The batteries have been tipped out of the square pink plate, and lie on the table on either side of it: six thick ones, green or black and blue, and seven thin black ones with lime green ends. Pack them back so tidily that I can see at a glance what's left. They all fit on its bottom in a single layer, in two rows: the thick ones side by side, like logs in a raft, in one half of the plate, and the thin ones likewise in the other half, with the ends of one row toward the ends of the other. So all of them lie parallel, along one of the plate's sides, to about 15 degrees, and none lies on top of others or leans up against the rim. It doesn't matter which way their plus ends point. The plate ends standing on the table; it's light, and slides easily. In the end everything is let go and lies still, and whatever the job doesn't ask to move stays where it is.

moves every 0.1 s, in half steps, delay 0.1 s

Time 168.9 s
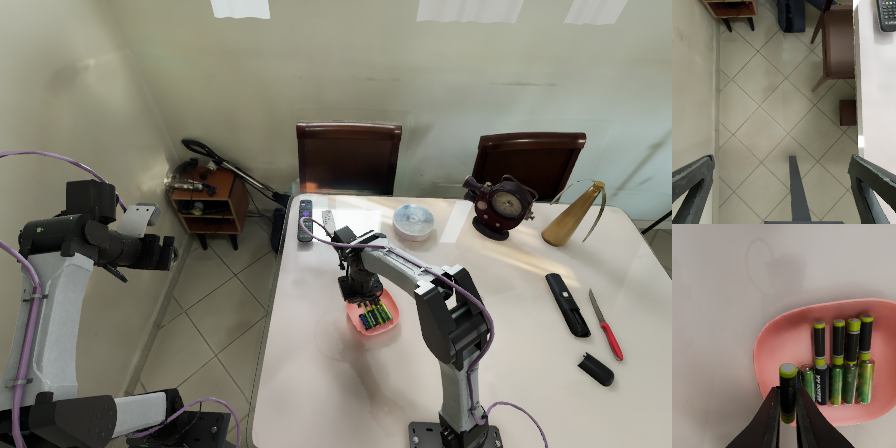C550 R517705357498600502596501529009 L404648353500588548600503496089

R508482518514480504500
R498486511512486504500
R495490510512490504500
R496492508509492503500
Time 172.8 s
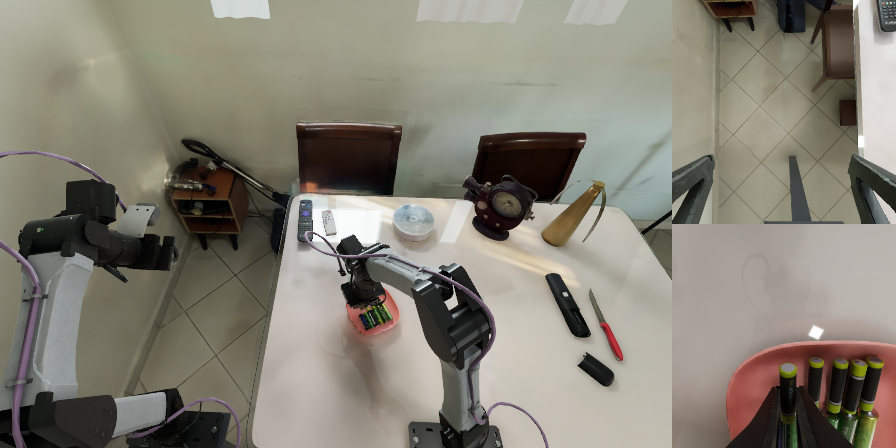C550 R518714360495599510591501540009 L404648353500588548600503496089

R503520497
R500508500
hold
R499498503
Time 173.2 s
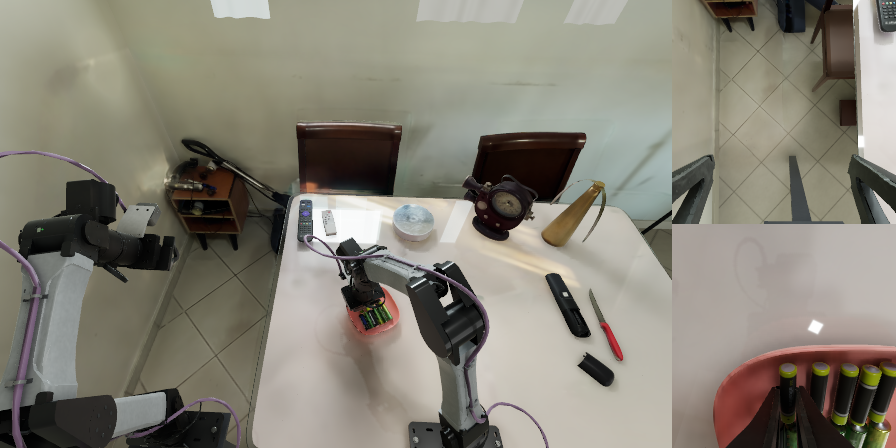C550 R518718359497600507592500540009 L404648353500588548600503496089

R499498503
R499498503
R499498503
R499498503
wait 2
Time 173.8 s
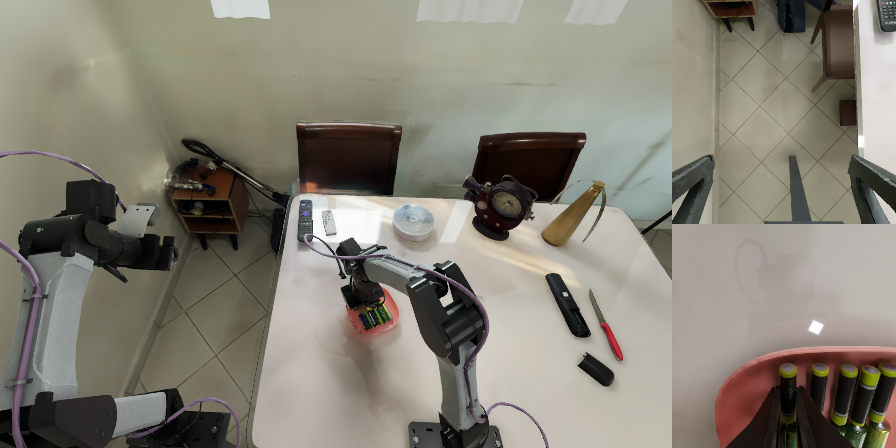C550 R518718360496600507592500540009 L404648353500588548600503496089

hold
hold
R500500500501500502504
hold
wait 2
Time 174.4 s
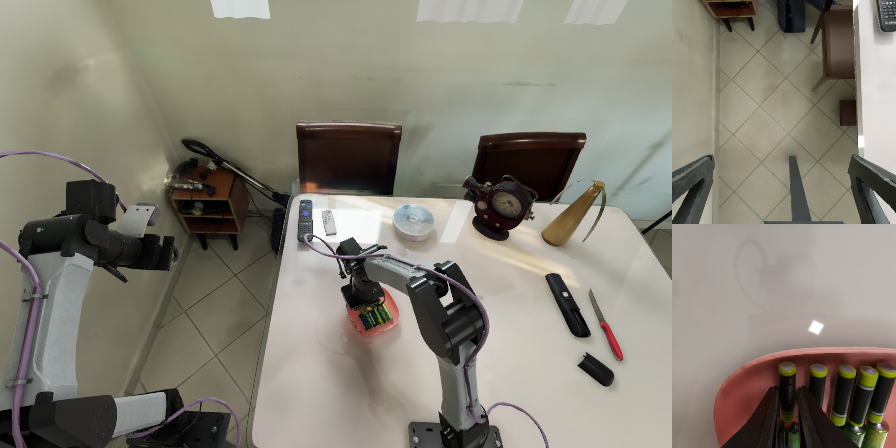C550 R518718360496600507592500539012 L404648353500588548600503496089

hold
hold
R503492501503500501500
R506484504505500503500
R508484506
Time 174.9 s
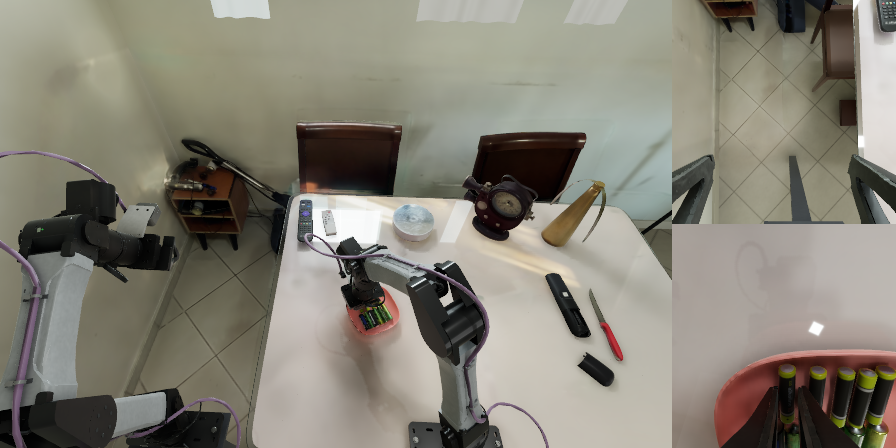C550 R518717360496600508592501539012 L404648353500588548600503496089

R510484505
R510484505
R512484504
R506474506
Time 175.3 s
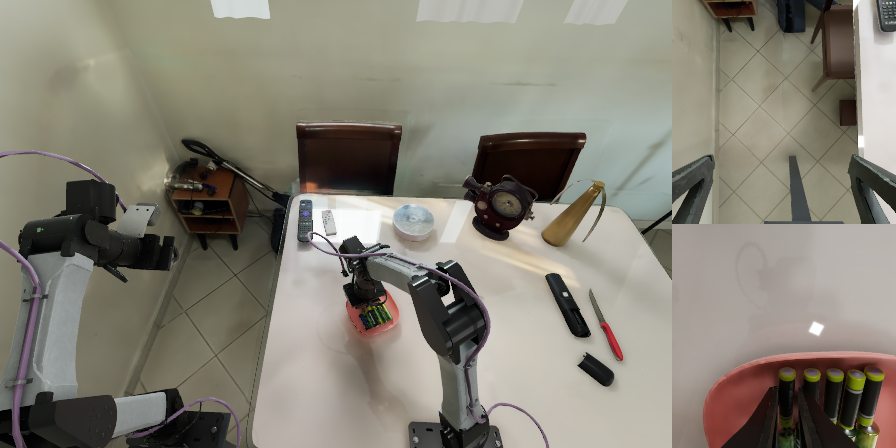C550 R520718361496600508592501538012 L404648353500588548600503496089

R502464506505496503500
R499432503505496503500
R497400503505496503500
R516394490503480501500
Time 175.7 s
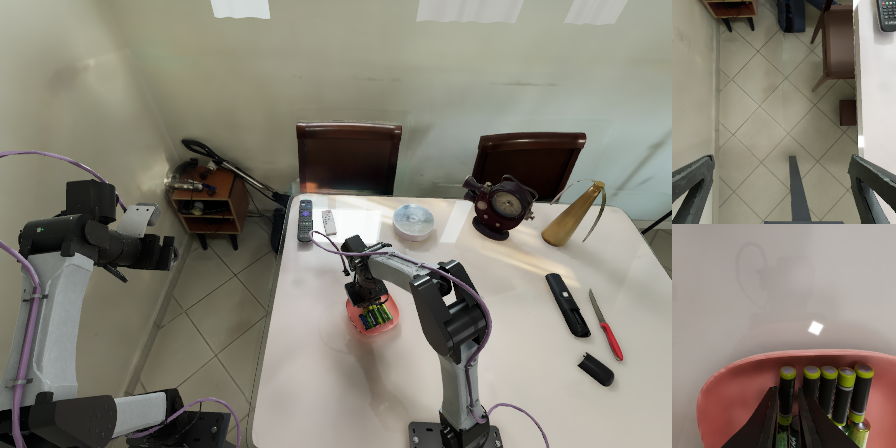C550 R521717362496600508592500538012 L404648353500588548600503496089

R539408472497464499500
R567442450494454496500
R581470441492450494500
R567488443492456494500
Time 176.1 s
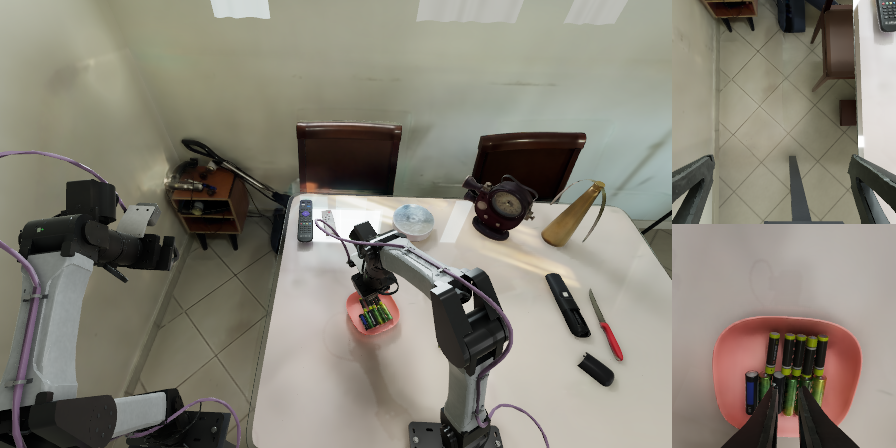C550 R526704361495599509587500550012 L404648353500588548600503496089

R562488447495454497514
R562488452497450499514
R553486457500456500507
R556484460501456502500
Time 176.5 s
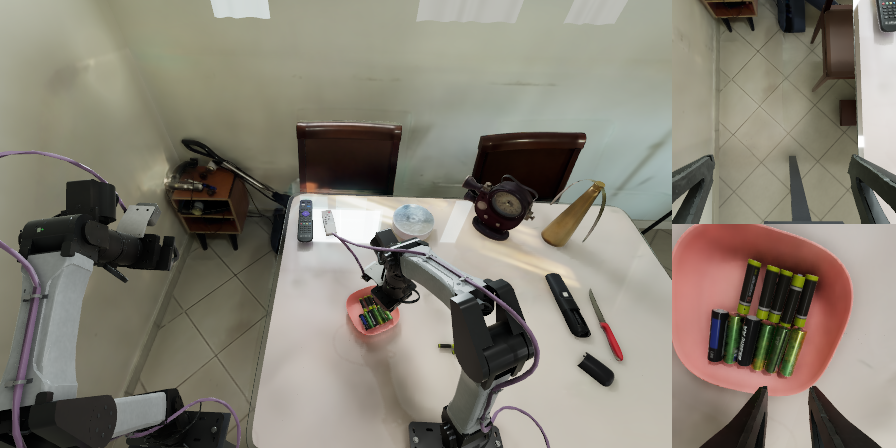C550 R537704354497600504577500563026 L404648353500588548600503496089

R558488459501452502500
R552492461500456500500
R556490460500454500500
R557490457500450500500
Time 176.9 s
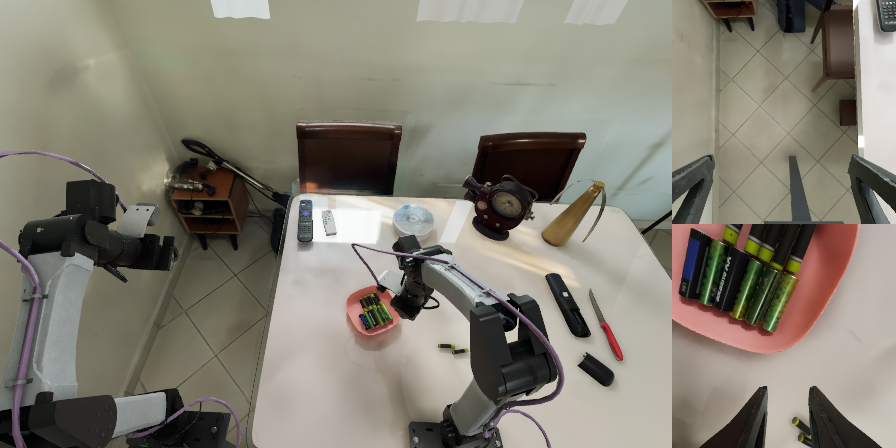C550 R547703348497600503565500576026 L404648353500588548600503496089

R552492459500456500500
R555492458500454500500
R558492453500450500500
R553494457497456499500
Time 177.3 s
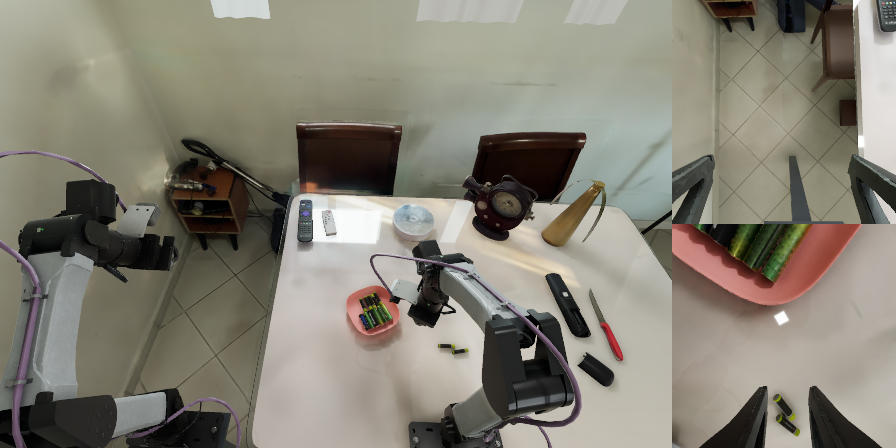C550 R558703343497600503548499588026 L404648353500588548600503496089

R556494454497452499500
R552494455497450499500
R553498450497454499500
R544498456497452497500
